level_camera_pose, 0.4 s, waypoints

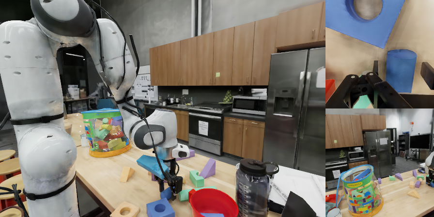R 5 433 573, 0 100 0, -68 0 73, 66. Camera 452, 0 15 99, 100 3 0
R501608393500600500432500573066

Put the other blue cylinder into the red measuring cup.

R501609393500600500432500574022
